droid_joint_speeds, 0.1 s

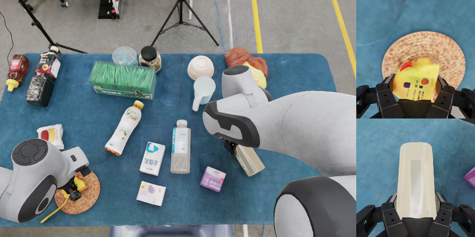R joints -5 28 10 -122 -21 120 123, 448 -259 38, -43 -27 -86, -53 85 0, 59. L joints 54 0 -37 -170 29 162 -9, 270 326 35, -14 11 -98, -74 -67 3, 64. Camera 223 -39 846, 37 2 -93, 8 -100 1

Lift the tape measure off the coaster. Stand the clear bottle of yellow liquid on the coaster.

[-0.03, -0.24, 0.04, -0.01, 0.07, -0.20, -0.08, 0.77, -0.59, -0.37, 0.44, -0.04, -0.41, -0.31, 0.33, 0.71]
